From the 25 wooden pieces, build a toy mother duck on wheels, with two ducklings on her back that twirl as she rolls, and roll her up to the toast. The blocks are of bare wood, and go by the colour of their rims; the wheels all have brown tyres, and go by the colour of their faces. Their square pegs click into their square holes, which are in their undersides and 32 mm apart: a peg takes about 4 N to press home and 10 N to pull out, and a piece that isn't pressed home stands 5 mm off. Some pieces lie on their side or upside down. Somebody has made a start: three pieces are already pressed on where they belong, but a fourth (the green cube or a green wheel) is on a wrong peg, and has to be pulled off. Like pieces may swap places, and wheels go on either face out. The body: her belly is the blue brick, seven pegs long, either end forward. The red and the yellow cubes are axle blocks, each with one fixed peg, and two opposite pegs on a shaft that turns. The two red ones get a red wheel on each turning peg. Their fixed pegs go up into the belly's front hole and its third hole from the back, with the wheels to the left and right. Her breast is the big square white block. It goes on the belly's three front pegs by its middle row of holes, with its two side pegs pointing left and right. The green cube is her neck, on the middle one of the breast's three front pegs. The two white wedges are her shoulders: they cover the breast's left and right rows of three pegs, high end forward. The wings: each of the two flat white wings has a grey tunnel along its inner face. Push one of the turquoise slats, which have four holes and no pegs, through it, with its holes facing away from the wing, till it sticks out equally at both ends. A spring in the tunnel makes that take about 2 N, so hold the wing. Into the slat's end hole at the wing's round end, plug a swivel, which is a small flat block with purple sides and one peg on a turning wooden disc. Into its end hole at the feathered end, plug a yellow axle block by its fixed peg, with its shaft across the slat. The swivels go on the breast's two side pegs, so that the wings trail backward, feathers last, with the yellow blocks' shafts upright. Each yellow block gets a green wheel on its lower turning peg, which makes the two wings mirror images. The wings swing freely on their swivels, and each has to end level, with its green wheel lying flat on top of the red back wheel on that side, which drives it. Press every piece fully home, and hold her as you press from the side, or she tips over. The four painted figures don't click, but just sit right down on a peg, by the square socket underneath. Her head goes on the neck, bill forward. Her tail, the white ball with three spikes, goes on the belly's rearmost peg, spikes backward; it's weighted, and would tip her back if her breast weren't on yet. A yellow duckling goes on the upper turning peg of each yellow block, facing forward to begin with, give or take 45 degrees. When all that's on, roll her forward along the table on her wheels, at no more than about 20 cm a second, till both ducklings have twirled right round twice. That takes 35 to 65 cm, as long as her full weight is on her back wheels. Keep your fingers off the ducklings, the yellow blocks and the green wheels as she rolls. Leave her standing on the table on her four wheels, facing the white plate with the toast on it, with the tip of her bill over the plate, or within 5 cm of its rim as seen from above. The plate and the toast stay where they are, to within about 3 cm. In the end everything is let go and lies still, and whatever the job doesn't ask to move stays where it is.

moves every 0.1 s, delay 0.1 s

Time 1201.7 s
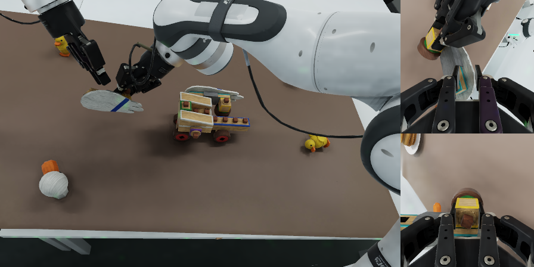C556 R471645366439576480570564532032e583553293 L467622357545583467547446430027e408542266

R528499483491544475490 L496497514535553508500
R528499485492545477490 L496496515534556509500
R527499486494547479490 L496495515531558511500
R527498486495548481490 L497494516529560512500
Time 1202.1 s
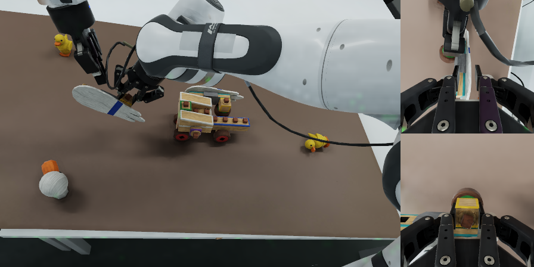C556 R475646362453588495588546489032e582549285 L466622359525594478501477403027e409541262

R526497487497547484490 L497493516525559514500
R525496488499546486490 L497493517522557515500
R523494490500537489490 L498494516518547514500
R521493493501529492490 L499495515514537511500
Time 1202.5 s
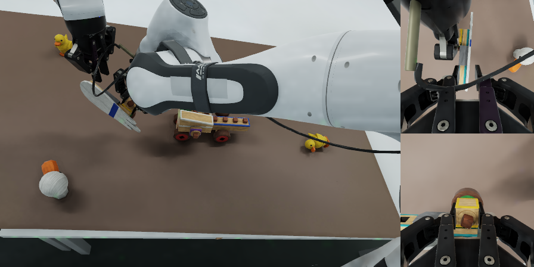C556 R478648358469595508580531448032e582547279 L465620360504599490449494414027e411541259

R518492496502518495490 L499500513510524508500
R517492499503510497490 L498505512507514506500
R516492499503506497490 L497513510506508505500
R516491499504504497490 L497519509505505504500
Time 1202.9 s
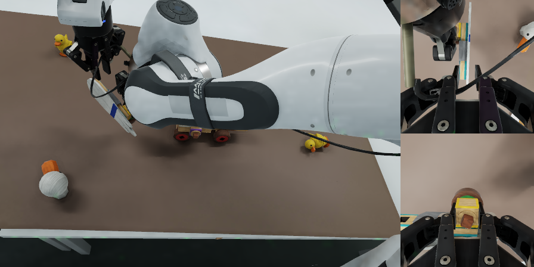C556 R479648358472595510573528438032e582546278 L465621361500600495435496424027e411541258

R515491499504503498490 L498519509505505504500
R514490498503502498490 L498516508504504504500
R512491497503502499490 L499510509504504504500
R508493498 L500505510504504503500
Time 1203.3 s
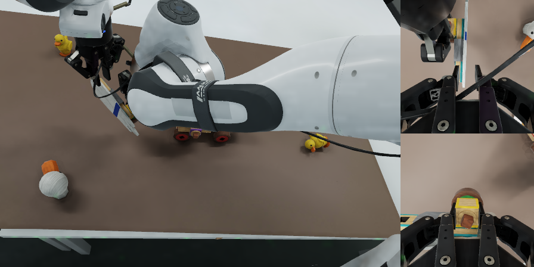C556 R481647358474596513572528437032e583545276 L464626361499600495435496424027e411541258

R504497498 L500502510505504503500
L500501510505504503500
R498502502 L500500510504504503500
R498503503 L500500509504504504500
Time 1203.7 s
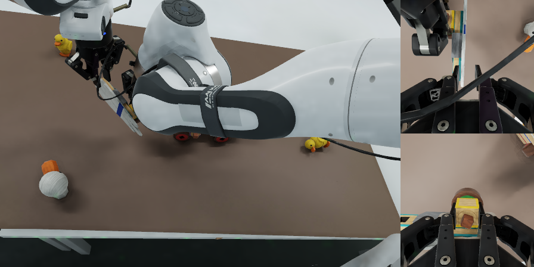C556 R483646357474596515572529437032e585544274 L464627361499600496435496424027e411541258

R497502503 L501500508503503503500
R497502503 L502500506502502502500
R497502502 L502501504
R497502502 L501501503
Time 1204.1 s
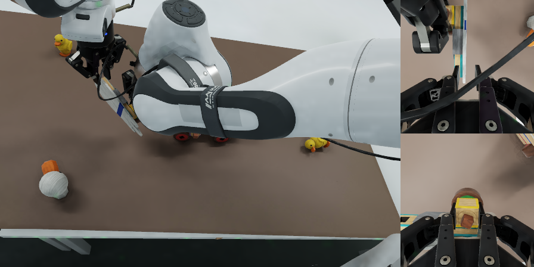C556 R483646357474595515572529437032e585544274 L464626363496600499432497426027e411541258

R497502502 L501501503
R497502502 L501501502
R497502502 L501500502
R497501502 L501500502
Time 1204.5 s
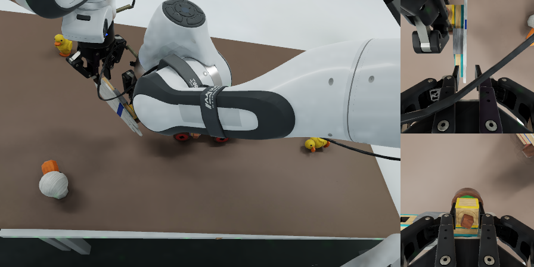C556 R483646357474596515572529437032e584544274 L464627363496600499432497426027e411541259

R497500502 L501499502
R497499502 L501499501
R498499501
hold
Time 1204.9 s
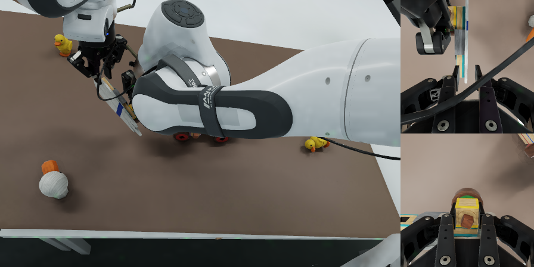C556 R483646358474595515572529437032e584544275 L464627364496600499432497426027e411541259

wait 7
L499505499
L498510499
L498512499
L498514499
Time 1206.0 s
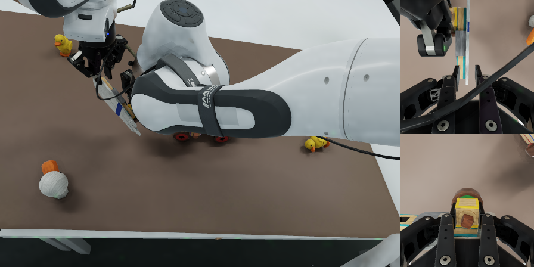C556 R482646358474595515572529437032e584545275 L464628363496600498432496426027e411541260

L498514499501500501500
L498514500
L498513500
L499513499
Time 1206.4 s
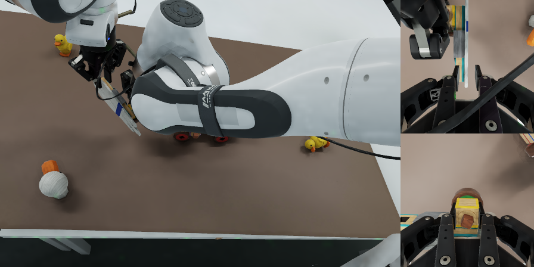C556 R482646357474596514572529437032e584545275 L464631363495600497432495427027e412541261

L499512499
L499510499
L500508500
L500505500
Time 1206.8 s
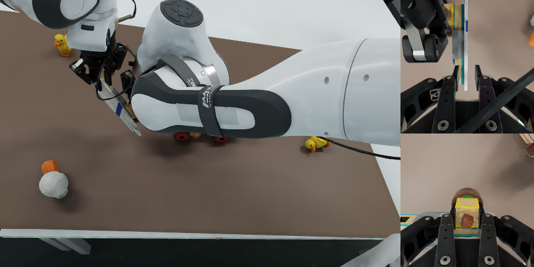C556 R482646357474596514572529437032e584545275 L463633363495600497432495427027e412541261

L500504500
L500504500
L500504500
L500504499502500500473
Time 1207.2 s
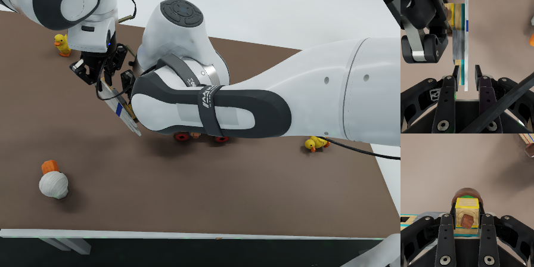C556 R482646358474596514572529437032e584545275 L464634364495600498432495427027e412541261

L499502499501500500473
L499500498501500500474
L498498498501500500488
L498498499501500500495
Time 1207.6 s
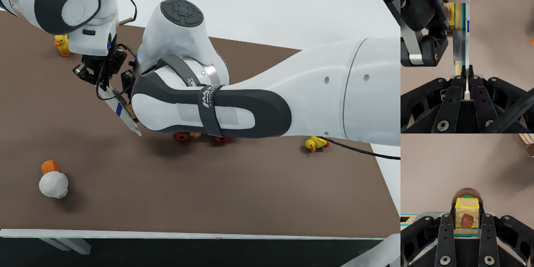C556 R483646358474596514572529437032e584545275 L464635364495600499432496427006e412541261

L498498499501500500495
L498498499500500500495
L498498499
L499498499
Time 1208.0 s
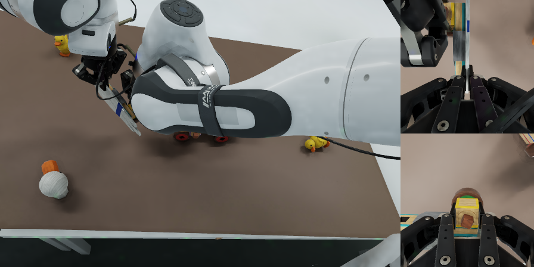C556 R482646357474596514572529437032e584545275 L464634363495600499432496427006e412541261

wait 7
R501500500
R501500500500499499522
R501500500500499499522
R501500499500500499522
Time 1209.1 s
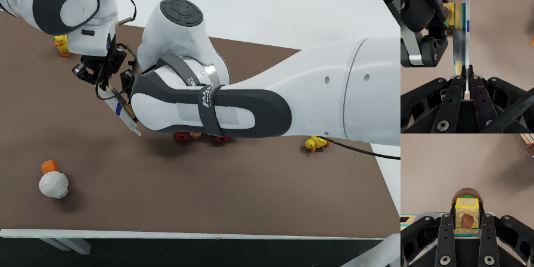C556 R482646358474596514572529437038e584545275 L464634363495600499432496427006e412541260

R500500500500500500515
hold
hold
hold
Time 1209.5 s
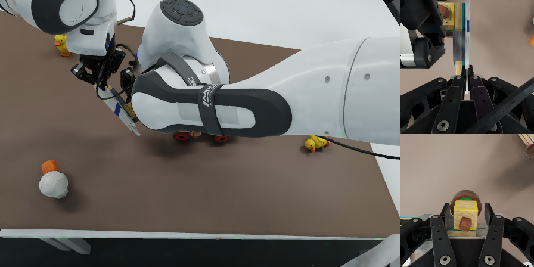C556 R482646358474596514572529437054e584544275 L463634363495600499432496427006e412541260

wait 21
R501496499
R502492498
R506480497500500500491
R509469495499500500491
R521458496497501500460
R532450497494501500460
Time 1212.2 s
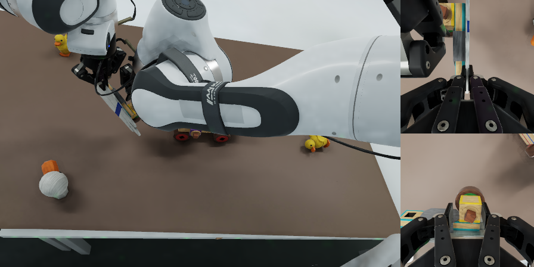C556 R483639357474595515572530438043e587543272 L464634363495600499432496427006e412541260

R552453502487504503460 L500493500
R566459505481505506472 L500485499501499499495
R577476509474507509488 L501468499501497499495
R581489510469508510500 L501452497501495498495
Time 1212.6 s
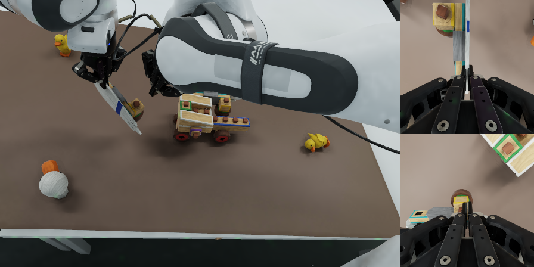C556 R500626360471596503568522430000e594541268 L464631364496600499432497426006e412541260

R575509509470508510500 L501439495501493498495
R567524509472507510500 L501432494501491498495
R549535507478505508500 L511441489501488497495
R536543505482504506500 L521453485501486496495
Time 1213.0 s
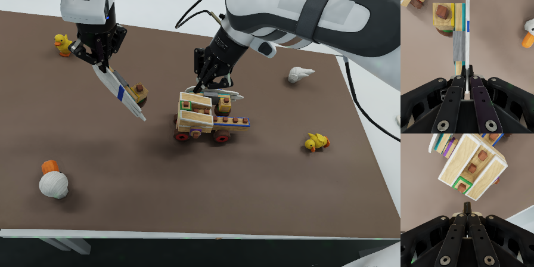C556 R525630363464591480560506420000e598540271 L467613363499600499436499423006e411541258

R518538502488502505500 L536473478500484496495
R506529500491501504500 L549487472499483496495
R499521498494500504500 L556496469499483496495
R496517498496500504500 L559499468499482495495
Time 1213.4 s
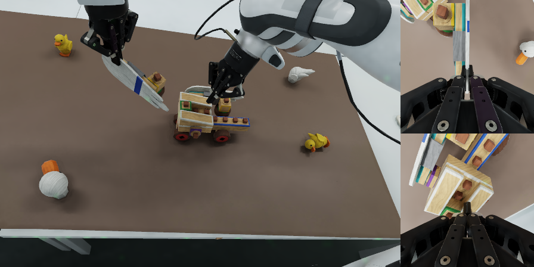C556 R531640364463589473559500419000e597542276 L480607356505600498447501415006e412541257

R496515498497500504500 L560500471499482495495
R496514499498501504500 L561500474500481494495
R496511500498501504500 L561501476500481494495
R496508501498501504500 L562502477500481494495
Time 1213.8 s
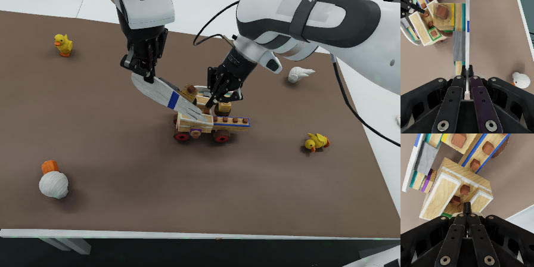C556 R531643364463588471559499419000e596542277 L498606346511599497462502408006e414541256

R496506502499501504500 L563502477499481494495
R495505502499501504500 L564501477499481494495
R495505502499501504500 L559507479499482494495
R495505501499501504500 L555512482499483494495
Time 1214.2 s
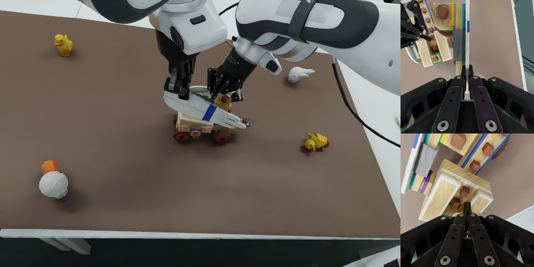C556 R531643364462588471559499419000e596543278 L517607338517599498478502403006e417541258

R497505502499501503500 L540529488499485494495
R499504502 L528543493499487495495
R500502501 L514558498499488496495
L506568499499489497495
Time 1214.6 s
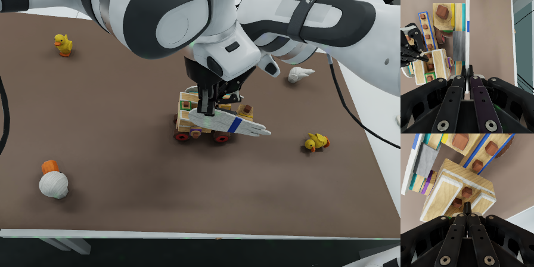C556 R531645364460587471558500419000e596543278 L528616335522597498489501401006e419542261

L502571498500489497495
R499498499 L501571496500489497495
R499498500 L500568495500490497495
L500564495500490497495
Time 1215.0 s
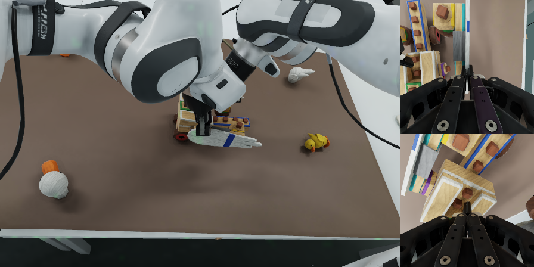C556 R530645364460587471558500419000e596543279 L529637335525597498497499400006e421543265

L500550496500492497495
L500538497501493498495
L500521501501495498495
L500509504502496499495
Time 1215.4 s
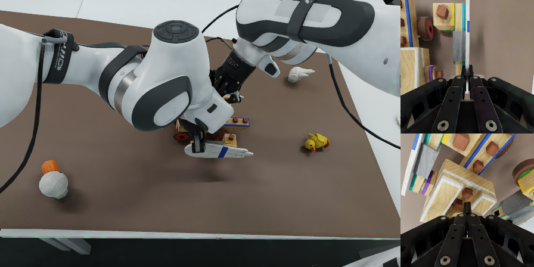C556 R530645364460587471558500419000e596543279 L529651335527596498502498400006e423545269

L499502509502497499495
L498499515502497499495
L498499516502497499495
L499500516502498499495
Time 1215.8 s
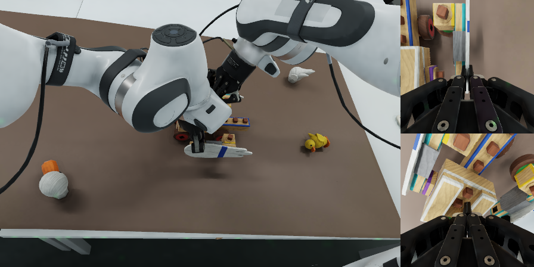C556 R530645364460587471558500419000e596543279 L528651337527596499503498400006e423545270

L500501511
L501501508
L501501506
L500501505
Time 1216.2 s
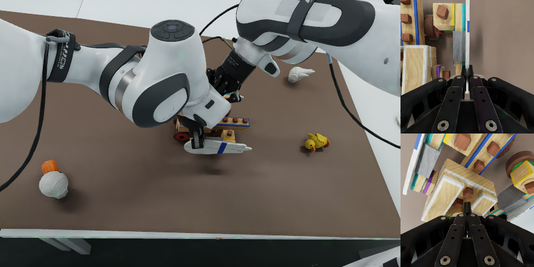C556 R530645364460587471558500419000e596543279 L529652339528596499504497400006e423545271

L499501505
L499501505
L499501504
L498501503
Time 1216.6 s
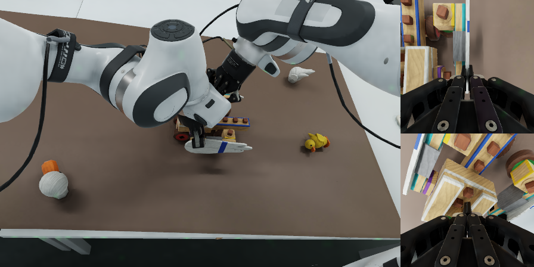C556 R530645364460587471558500419000e596543279 L529651339529596499504498400006e423546271

L498501502
L497501501
L497502501
L498501500
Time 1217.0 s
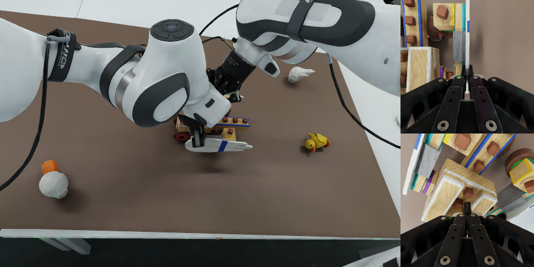C556 R530645364460587471558500419000e596543279 L529651340528596500504499400006e423546271

L498501499
hold
hold
hold
